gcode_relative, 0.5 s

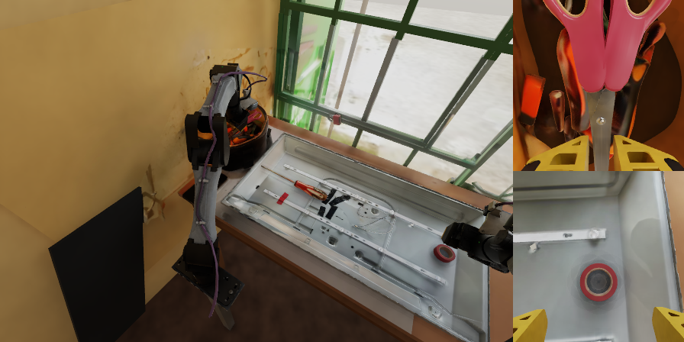R 399 -312 142, 58 -3 -81, -4 -100 1, 66. L 458 456 157, 26 5 -96, -11 -99 -8, 12. Camera -119 4 722, 56 36 -75, 54 -84 0

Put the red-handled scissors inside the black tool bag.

T1 G91 G1 X0.0 Y0.0 Z0.0 A0.0 B0.0 C0.0 S66.5
T2 G91 G1 X1.8 Y-0.7 Z-10.9 A-0.8 B1.4 C-0.2 S0.0
